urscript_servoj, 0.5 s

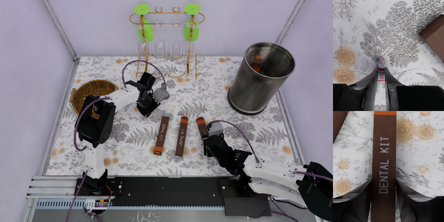R joints 52 54 10 0 30 25, 195 -170 25, 78 19 -60, 25 -97 1, 35. L joints -26 113 79 -40 12 30, 349 118 17, 16 -28 -95, -85 -53 2, 10. Camera -171 14 943, 50 1 -86, 1 -100 -1
servoj([0.9082, 0.9372, 0.1737, 0.0071, 0.5152, 0.4278]) # right
rq_move(157) # right
servoj([-0.4586, 1.9791, 1.3712, -0.6938, 0.2056, 0.5257]) # left
rq_move(227) # left

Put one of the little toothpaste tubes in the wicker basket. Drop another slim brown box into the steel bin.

servoj([0.9757, 1.2018, 0.6687, -0.2590, 0.2707, 0.2269]) # right
rq_move(187) # right
servoj([-0.2520, 1.9216, 1.6566, -1.0336, 0.2230, 0.6364]) # left
rq_move(235) # left
